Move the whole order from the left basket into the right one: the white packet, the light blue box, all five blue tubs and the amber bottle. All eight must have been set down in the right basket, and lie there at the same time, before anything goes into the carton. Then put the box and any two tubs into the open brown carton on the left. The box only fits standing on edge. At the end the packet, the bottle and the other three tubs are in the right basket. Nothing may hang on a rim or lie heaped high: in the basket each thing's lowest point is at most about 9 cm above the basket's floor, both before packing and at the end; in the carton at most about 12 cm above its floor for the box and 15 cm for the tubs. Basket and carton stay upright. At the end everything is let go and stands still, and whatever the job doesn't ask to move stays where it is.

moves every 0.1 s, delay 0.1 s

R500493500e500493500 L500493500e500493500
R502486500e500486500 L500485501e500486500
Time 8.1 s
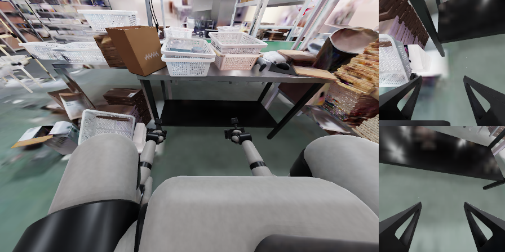C547 R588659385512565575598479502089e578604268 L443661382483568571597524500089e457605266

R501481500e500480500 L499479501e500480500
R501478500e500478500 L500477501e500478500
R501478499e500478500 L500477501e500478500
R501478500e500478500 L500477501e500478500
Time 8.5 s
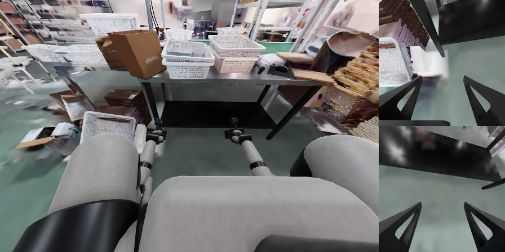C547 R587657386512565575598479502089e578603268 L443659382483568571597524501089e457603266

R501478500e500478500 L500477501e500477500
R501478500e500478500 L500476501e500477500
R501477500e500477500 L500476500e500477500
R501478500e500478500 L500477500e500477500
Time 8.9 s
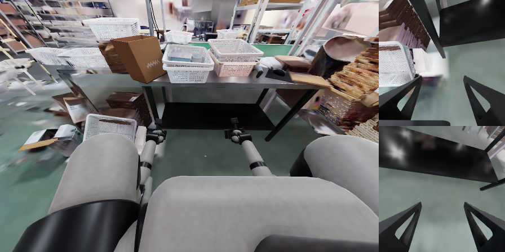C547 R587655383513565575598479501089e577601266 L443657380483568571597524500089e457601264

R501478500e500478500 L500477501e500477500
R501478500e500478500 L500477501e500477501
R502478500e500478500 L500477501e500477500
R502478499e500478500 L500477500e500478500
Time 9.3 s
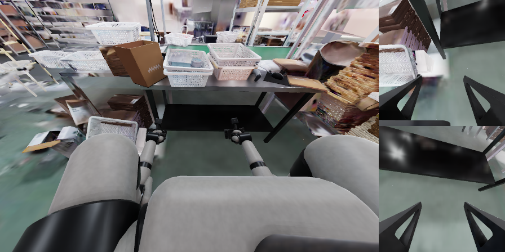C546 R587652384513565574598479501089e576598267 L442654383484568572597524499089e455598267

R501478499e500478500 L500477500e500478500
R501477500e500478500 L500477501e500477500
R501477500e500477500 L499476501e500477501
R502477500e500477500 L500476501e500477500
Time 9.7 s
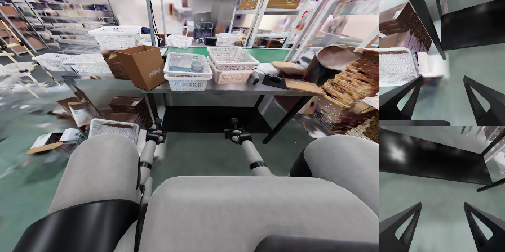C547 R585656384512565575598479502089e575602266 L440657380483568571597524501089e455602264

R501477500e500478500 L500477500e500478500
R502477500e500478500 L500477501e500478500
R502477500e500478500 L500477501e500478500
R502477500e500477500 L500477501e500477500
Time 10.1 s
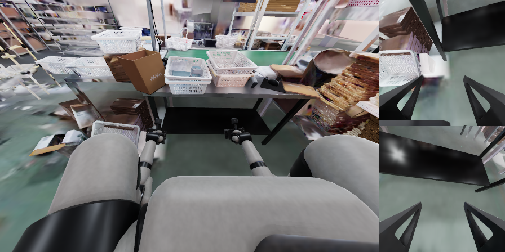C547 R586654383513565575598479501089e576601266 L442656380483568572597524500089e456601265

R501477500e500477500 L500477501e500477500
R501477500e500477500 L500476501e500478500
R502477500e500478500 L500477500e500478500
R502477500e500478500 L500477500e500478500
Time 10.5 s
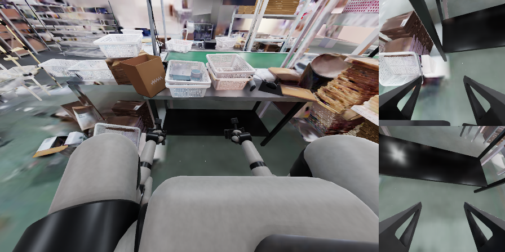C547 R586660383512565575598479502089e576606266 L442662379483568571597524500089e456607264

R501477500e500478500 L500477501e500478500
R501477500e500478500 L500477501e500477501
R502478500e500477500 L500477501e500477500
R502478500e500477500 L500477500e500477500
